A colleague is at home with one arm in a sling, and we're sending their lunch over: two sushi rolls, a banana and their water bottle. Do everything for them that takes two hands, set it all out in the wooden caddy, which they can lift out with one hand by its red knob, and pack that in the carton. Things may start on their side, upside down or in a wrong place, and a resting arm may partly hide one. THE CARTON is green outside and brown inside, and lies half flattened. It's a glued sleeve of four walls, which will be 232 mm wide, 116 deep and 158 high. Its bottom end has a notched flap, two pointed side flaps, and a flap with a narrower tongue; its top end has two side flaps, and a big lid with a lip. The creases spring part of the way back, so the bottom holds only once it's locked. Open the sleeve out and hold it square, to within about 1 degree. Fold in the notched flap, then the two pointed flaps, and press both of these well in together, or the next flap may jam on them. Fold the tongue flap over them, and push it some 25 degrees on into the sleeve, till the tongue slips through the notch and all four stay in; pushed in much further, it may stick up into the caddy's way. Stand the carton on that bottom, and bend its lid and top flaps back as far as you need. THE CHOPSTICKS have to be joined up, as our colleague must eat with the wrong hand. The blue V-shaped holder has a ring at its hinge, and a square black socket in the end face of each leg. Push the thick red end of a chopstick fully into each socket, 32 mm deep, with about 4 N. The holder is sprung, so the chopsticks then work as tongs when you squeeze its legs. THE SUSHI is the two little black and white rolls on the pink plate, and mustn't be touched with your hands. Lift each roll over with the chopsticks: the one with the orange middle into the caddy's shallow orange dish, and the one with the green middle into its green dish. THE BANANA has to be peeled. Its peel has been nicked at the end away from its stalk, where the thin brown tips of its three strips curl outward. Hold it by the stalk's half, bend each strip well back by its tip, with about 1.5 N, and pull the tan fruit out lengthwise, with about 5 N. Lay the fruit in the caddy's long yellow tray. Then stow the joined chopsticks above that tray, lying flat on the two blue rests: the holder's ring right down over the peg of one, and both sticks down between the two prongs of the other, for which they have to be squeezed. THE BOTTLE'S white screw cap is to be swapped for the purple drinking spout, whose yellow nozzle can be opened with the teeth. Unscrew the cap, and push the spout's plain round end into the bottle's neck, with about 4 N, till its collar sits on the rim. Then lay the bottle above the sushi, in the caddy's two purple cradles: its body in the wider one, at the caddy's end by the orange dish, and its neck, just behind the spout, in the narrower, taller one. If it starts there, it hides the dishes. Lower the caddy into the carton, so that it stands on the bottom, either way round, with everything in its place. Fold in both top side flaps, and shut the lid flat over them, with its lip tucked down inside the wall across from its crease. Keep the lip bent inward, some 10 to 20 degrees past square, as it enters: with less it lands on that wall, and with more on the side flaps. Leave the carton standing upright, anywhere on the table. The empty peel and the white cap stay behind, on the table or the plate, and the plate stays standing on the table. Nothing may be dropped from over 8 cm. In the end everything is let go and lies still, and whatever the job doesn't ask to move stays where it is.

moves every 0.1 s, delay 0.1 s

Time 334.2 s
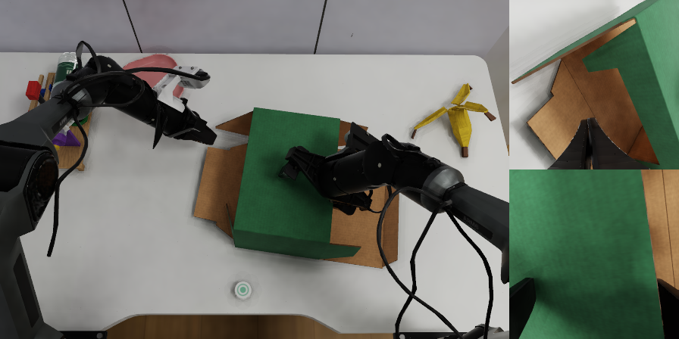C567 R527687322464592518583540461093 L484692350573568488558430458000

R514534466486493491500 L504505529491485498500
R514534466486493491500 L505508533491483498500
R514534466486493491500 L507513535489479498500
R514535466486493491500 L508517536488477498500
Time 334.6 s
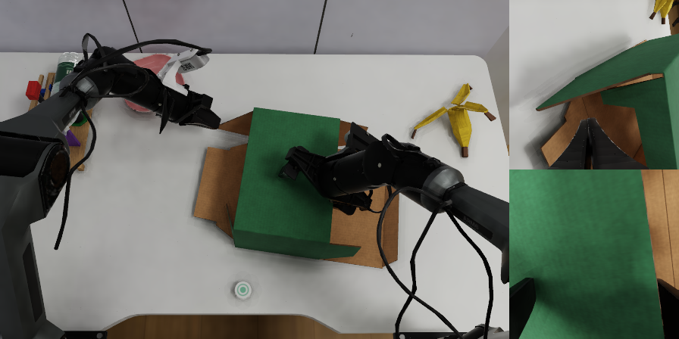C567 R527687322464592518583540461093 L485695361576565494563425480000

R514535466486493491500 L510523533489476498500
R514534466486493491500 L512526530489477498500
R514534466486493491500 L511523511493483499500
R514534466486493491500 L509518494496488499500
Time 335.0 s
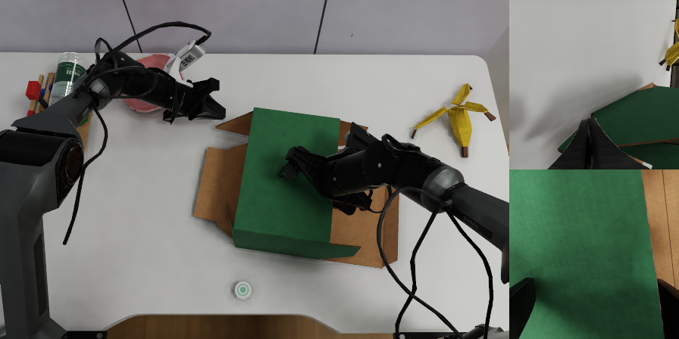C567 R527687322464592518583540461093 L488703370577564504563423506000

R514534466486493491500 L505510481498494500500
R514534466486493491500 L502503475501497500500
R514534466486493491500 L503498474
R514534466486493491500 L506497472
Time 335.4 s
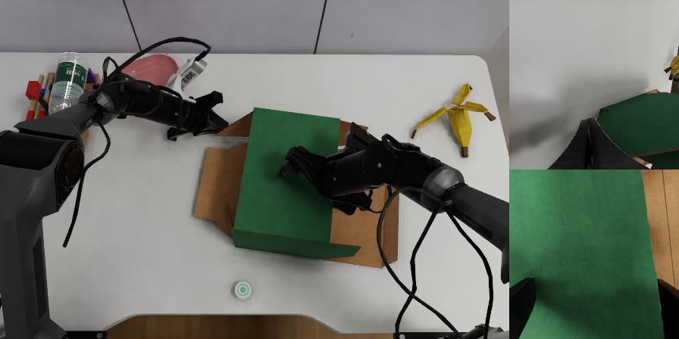C567 R527687322464592518583540461093 L488707362577563506562423512000

R514534466486493491500 L512498473
R514535466486493491500 L516498474
R514534466486493491500 L522498477
R514534466486493491500 L525498480
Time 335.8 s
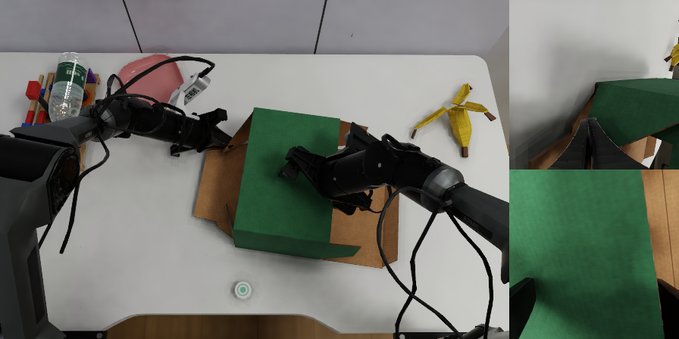C567 R527687322464592518583540461093 L491707355577563507562423511000

R514534466486493491500 L529498485
R514534466486493491500 L532497488
R514534466486493491500 L524497490
R514534466486493491500 L517496492
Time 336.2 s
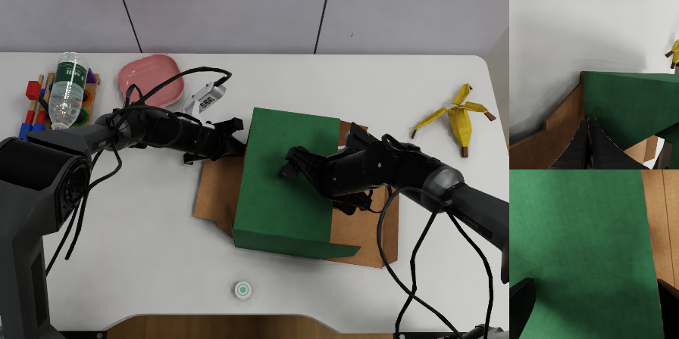C567 R527687322464592518583540461093 L499707351576564509563423511000

R514534466486494491500 L495496495
R514534466486493491500 L478497498
R514535466486493491500 L472497499
R514535466486493491500 L465493495500503502500
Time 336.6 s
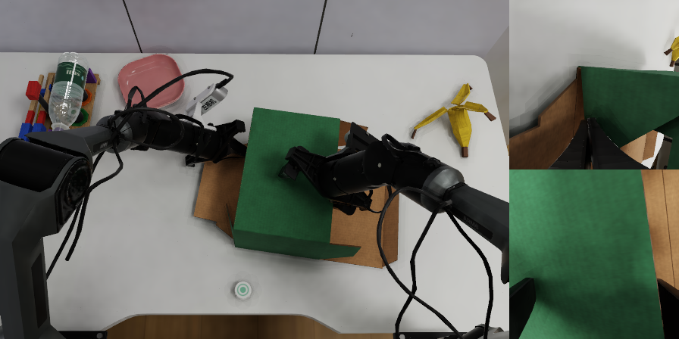C567 R527687322464592518583540461093 L495707351577563508562423512000

R514534466486493491500 L461490489501506504500
R514534466486493491500 L465489486501507505500
R514534466486493491500 L468494478500510507500
R514534466486493491500 L471498473500511509500
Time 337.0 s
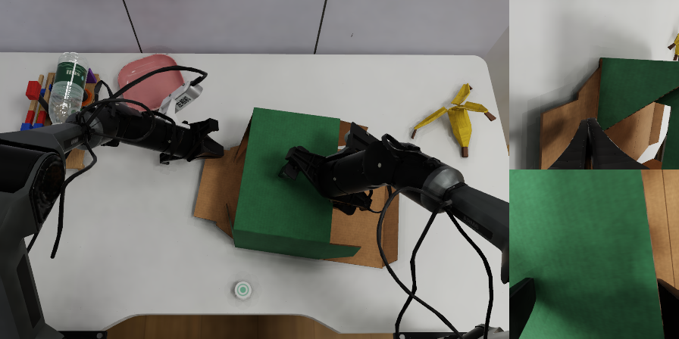C567 R527687322464592518583540461093 L484704348575566505566425508000

R514534466486493491500 L475500472500511509500
R514534466486493491500 L480500477500509508500
R514534466486493491500 L482503483500508507500
R514534466486493491500 L484504488500508506500
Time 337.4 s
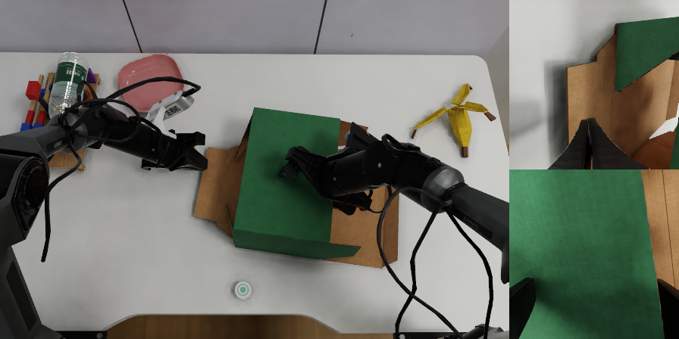C567 R527687322464592518583540461093 L478704341569572497572431500000

R514535466486493491500 L485505490500507506500
R514535466486493491500 L486504491500506505500
R514534466486493491500 L488503493500505505500
R514534466486493491500 L489503494500504504500
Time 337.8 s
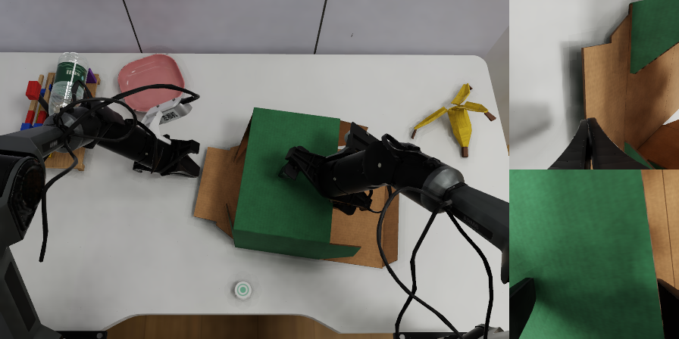C567 R527687322464592518583540461093 L474706338565575492575434496000

R514534466486493491500 L490502495500504504500
R514534466486493491500 L490502495501504504500
R514534466486493491500 L491501496501504503500
R514534466486493491500 L493500497501503502500
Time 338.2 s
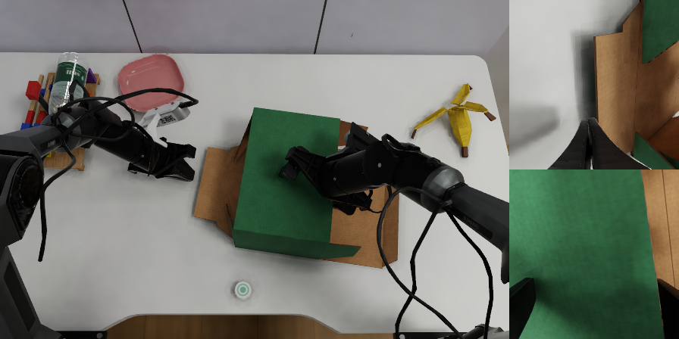C567 R527687322464592518583540461093 L472707337563577490577436494000

R514534466486493491500 L496499498
R514534466486493491500 L497499499
R514534466486493491500 L497499499
R514534466486493491500 L497499499
R514534466486493491500 L497499499
R514534466486494491500 L498499499
R514534466486493491500 L498499499
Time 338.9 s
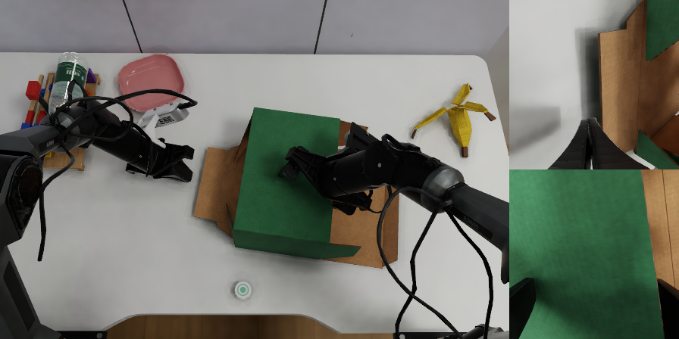C567 R527687322464592518583540461093 L471708336562577489577437493000

R514535466486493491500 L498499499
R514535466486493491500 L498498499
R514534466486493491500 L498498499
R514534466486493491500 L498499499
R514534466486493491500 L499498500
R514534466486493491500 L499498500
R514534466486493491500 L499498499
R514534466486493491500 L499498500
R514534466486493491500 L499498500
R514534466486493491500 L499498500
R514534466486493491500 L499498500
R514534466486493491500 L498498500
R514534466486493491500 L499499500
R514535466486493491500
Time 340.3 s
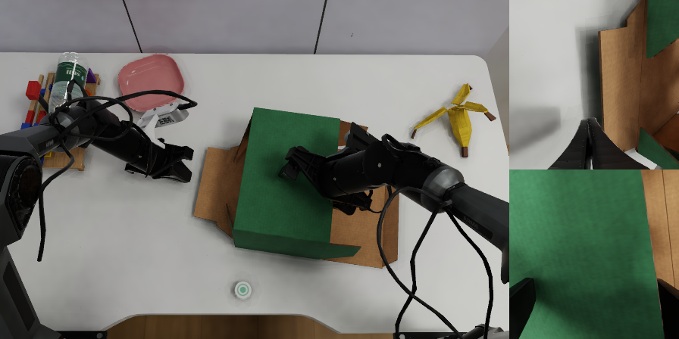C567 R527687322464592518583540461093 L471708336562578489578437492000

R514535466486493491500
R514534466486493491500
R514534467486493491500 L503509500
R514534467486494491500 L507520500
R514534466486494492500 L513519499
R513533467486494492500 L519515498
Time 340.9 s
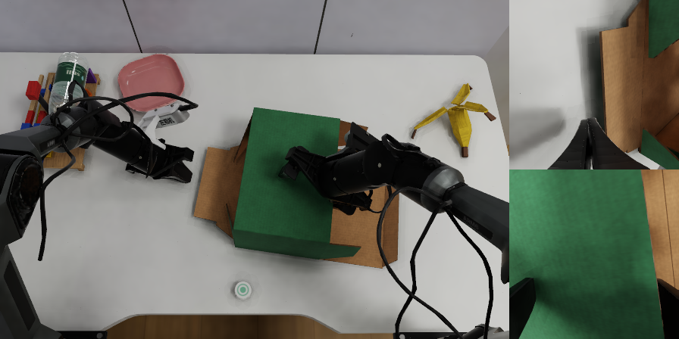C567 R527687322464592518583540461093 L472710336562578489577437490000

R513533467486493491500 L521501497
R513534467486493491500 L519492497
R513533467486494492500 L518484498499498497500
R512533467486494492500 L519477499499499493500
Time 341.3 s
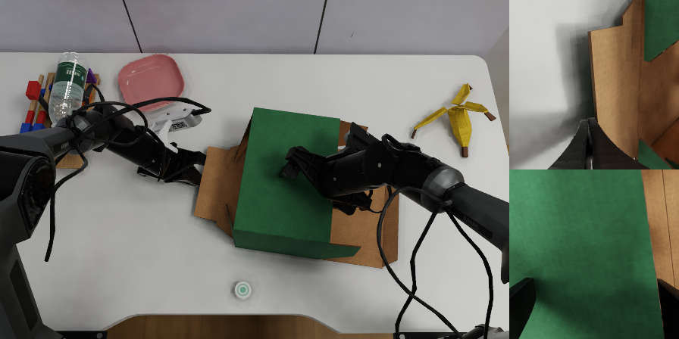C567 R527687322464592518583540461093 L477709335562578489578438491000

R512533467486494492500 L523474497499500490500
R512533467486494492500 L527473496498500487500
R512532468487494492500 L531474495498501486500
R512532468487494492500 L533475495498501485500
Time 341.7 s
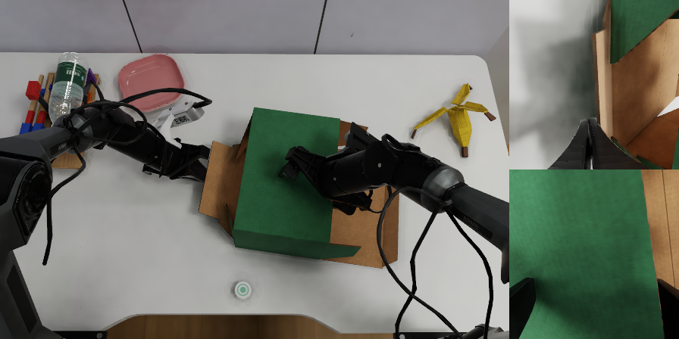C567 R527687322464592518583540461093 L481704335568573489573432492000

R511533468486494492500 L537480494498501484500
R511533468486494492500 L542484493498501482500
R511533468487494492500 L543489493497501483500
R511532468487494492500 L542495492497501484500
